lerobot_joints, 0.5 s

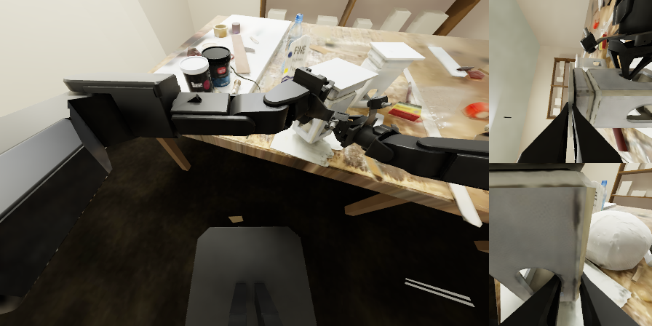R joints -65 70 102 -112 -77 -19 -16, 567 -275 96, 87 43 -25, 45 -89 2, 24. L joints 72 -14 -91 105 -16 4 -35, 534 -173 234, 55 -83 2, -4 -5 -100, 5. Torso joints 127. Base. Camera 216 26 418, 51 0 -86, -1 -100 0
{"right_j1.pos": -65.2, "right_j2.pos": 70.4, "right_j3.pos": 101.6, "right_j4.pos": -112.0, "right_j5.pos": -76.5, "right_j6.pos": -19.4, "right_j7.pos": -15.6, "right_grip.pos": 24, "left_j1.pos": 72.0, "left_j2.pos": -13.7, "left_j3.pos": -91.5, "left_j4.pos": 104.7, "left_j5.pos": -16.1, "left_j6.pos": 4.0, "left_j7.pos": -35.0, "left_grip.pos": 5, "t1.pos": 127.1, "forward.pos": 0.0, "left.pos": 0.0, "turn_left.pos": 0.0}

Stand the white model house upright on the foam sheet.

{"right_j1.pos": -61.1, "right_j2.pos": 67.1, "right_j3.pos": 101.8, "right_j4.pos": -109.1, "right_j5.pos": -77.6, "right_j6.pos": -20.8, "right_j7.pos": -21.8, "right_grip.pos": 0, "left_j1.pos": 71.7, "left_j2.pos": -14.0, "left_j3.pos": -94.0, "left_j4.pos": 103.3, "left_j5.pos": -19.0, "left_j6.pos": 4.0, "left_j7.pos": -33.1, "left_grip.pos": 0, "t1.pos": 127.1, "forward.pos": 0.0, "left.pos": 0.0, "turn_left.pos": 0.0}
